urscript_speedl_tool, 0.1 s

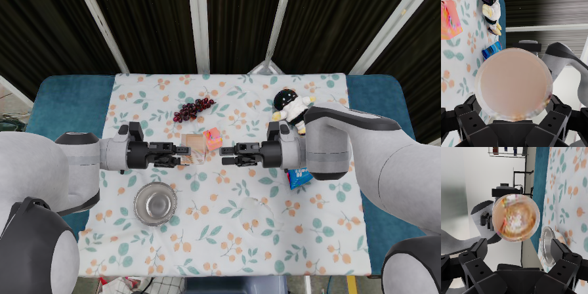R 10 694 236, -100 8 -2, 8 100 3, 85. L -88 690 234, 99 13 1, 13 -99 1, 80. Camera 865, 0 93 36, 100 0 0

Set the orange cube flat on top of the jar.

speedl(in_tool([0.051, 0.027, 0.024, -0.63, -0.18, -0.14]), a=5) # right
rq_move(0) # right
speedl(in_tool([-0.060, -0.042, -0.044, 0.68, 0.02, -0.01]), a=5) # left
rq_move(135) # left
